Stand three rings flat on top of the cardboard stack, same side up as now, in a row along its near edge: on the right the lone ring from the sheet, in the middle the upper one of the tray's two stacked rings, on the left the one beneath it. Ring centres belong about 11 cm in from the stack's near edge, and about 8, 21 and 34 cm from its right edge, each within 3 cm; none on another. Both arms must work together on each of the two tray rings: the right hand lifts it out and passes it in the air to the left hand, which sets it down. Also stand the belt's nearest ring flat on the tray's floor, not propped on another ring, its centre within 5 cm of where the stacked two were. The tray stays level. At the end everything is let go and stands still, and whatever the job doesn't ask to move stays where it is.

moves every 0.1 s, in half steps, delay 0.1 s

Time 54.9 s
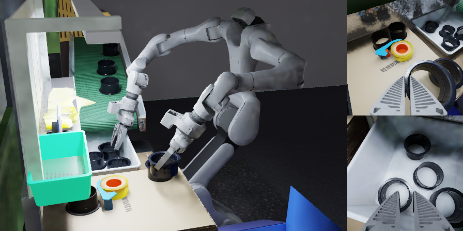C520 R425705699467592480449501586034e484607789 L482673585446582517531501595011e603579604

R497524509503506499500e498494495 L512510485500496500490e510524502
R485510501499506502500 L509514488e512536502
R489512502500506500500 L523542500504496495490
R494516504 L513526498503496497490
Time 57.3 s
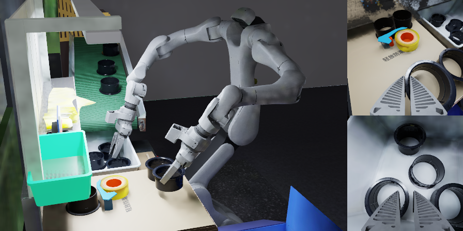C520 R422717701466593483457500590034e485609785 L487685580447583516526499597011e604593605

R503538503 L496536501e494534506
R506528502 L496520501e496528505
R504516501500500500465 L497510508502500501526
R503510503500500500466 L501504504500500500526
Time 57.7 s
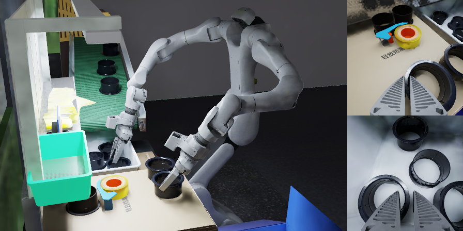C520 R422723701466593483457501590024e486612784 L486691580446583515526499597013e603598606

R502506505502498501486 L500502500500502500520
R502506505502498501488
R502506505502500501488
R502506505502500501488
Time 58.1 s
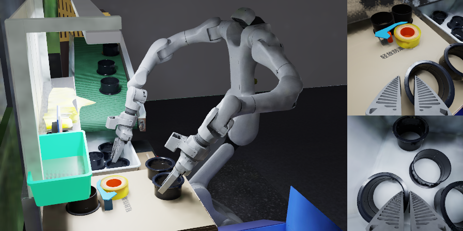C520 R422723701466592483457501590013e486612784 L486692580446583516527499596035e603598606

R503504503
R502484501 L499468502
R501462498 L499440502
R496434488 L496418516
R491418484 L490408526
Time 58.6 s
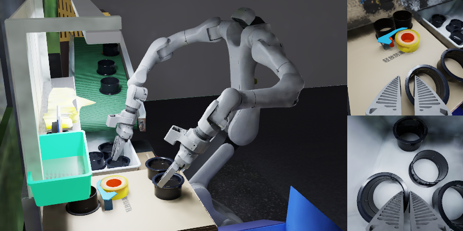C520 R423719701466593484457500590013e485610784 L485683580446582516527499596035e604596606

R490424486 L480434544501498498500e498498499
R491432488 L469460555e491520501
R494436487 L466474569502498501500
R495454490 L476480542
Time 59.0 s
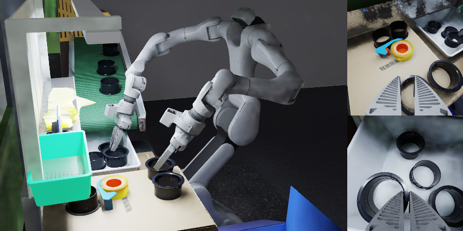C520 R422706699466593484457500590013e483604785 L481672589446583515525499597035e603594605

R495454490 L475482546
R497446490 L469482557500498500500
R494436487e485454499 L463476567
R495454490e487456500 L474480548
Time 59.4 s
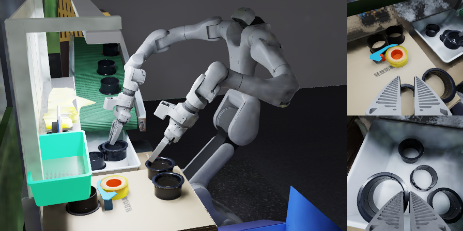C520 R422697698466593485457500590013e481600785 L476668598446583513524500597035e600598605

R496450477497496501490 L474482548501500503500
R509448469497492501490 L470484559502498501500e472510500
R514446467499490502490 L465484572e470478493
R511462476500494500490 L473480539
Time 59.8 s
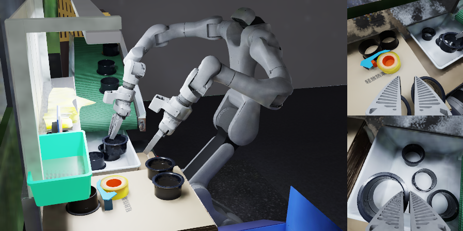C520 R423689694466593483455500589013e479593784 L470666610446583514523499597035e595600605

R517470470498490499490e491460488 L473478528497496503500
R526472463500486500490e490456486 L469488555
R525458449497486503490 L465484555
R522472463497490501490 L472480535
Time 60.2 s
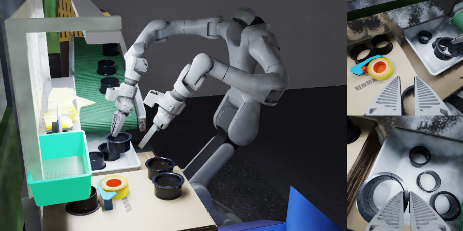C520 R427684689468593481448500586013e478588782 L465665621446583513522499598035e589595604

R527480467500488500490 L472484537499498502500e471486498
R532476459500486500490e496464477 L467494554e460492500
R536472454498484499490e496460475 L457486559499496502500
R517470464497488501490 L468484541
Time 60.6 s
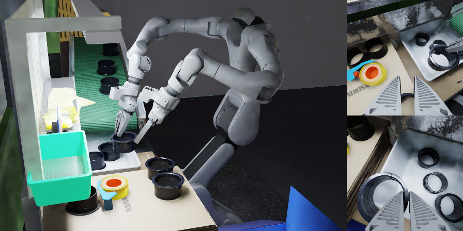C520 R433681682470593478441500581013e478584778 L459664630445583511520500598035e582594604

R522478470500490500490 L473492544
R524482470500490500490 L474498548e467490503
R521482471500490500490 L473496550501500503500e470482502
R517484476500492500490e499470485 L471486532
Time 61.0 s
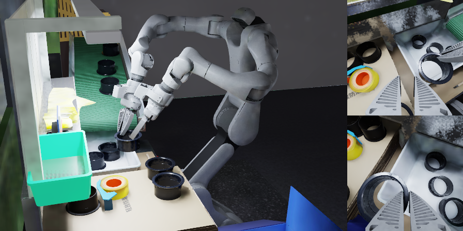C520 R437677677471593476435500576013e477580775 L454664640445583511520500598035e574595605

R511486483e500468489 L484490522
R503480480497496501490 L487496523
R507484481497496501490 L488500521e486472497
R507490488499496502490 L490498522503498499500e487462495
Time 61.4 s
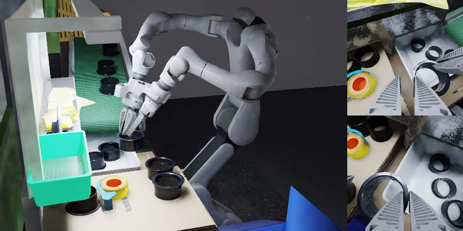C520 R439675673473593475433500574013e477577773 L451664645445583510519501598035e571593606

R509490488 L485480505
R506490489500496500490 L488486504
R504490489e501478492 L494498511
R503490491e500476494 L495500513e492478497
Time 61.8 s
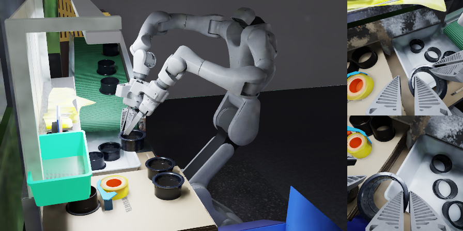C520 R441675672473593475431500572013e478576772 L449662647444582510518501598035e569589605

R500486487499498502490 L495500513e492472497
R504490489 L488486504
R504494495 L494492504
R501494498 L498498506
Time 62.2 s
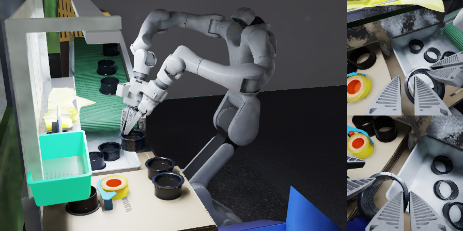C520 R441674671473593474430499572013e478573770 L448662649444582510518501598035e568586605

R501496498 L501500504
R501496498
R501496498
hold
hold
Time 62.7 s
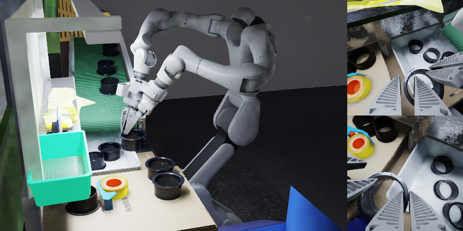C520 R442674670473593474430499572013e478573770 L448662649444582510518500598035e567587605

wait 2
L499524497
L499548496501500503500
L504560495
L505558498501500503500
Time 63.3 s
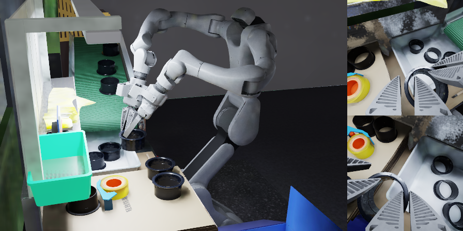C520 R442674670473593474430499572013e478573770 L447667649443582511518500598035e568589605

L503542499
L506532502
L504516501500500500465
Re499488502 L502508501500500500465
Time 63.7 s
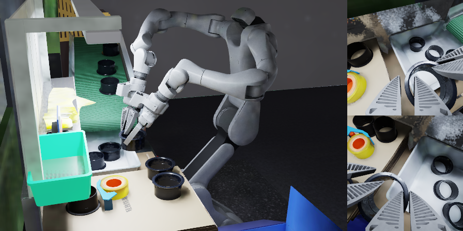C520 R442674670473593474430499572013e478573770 L447675648442581511518499598025e570592606

Re499488502 L500502500500500500487
L501502498497500501488
L501502498497500501489
L501502498500500500489
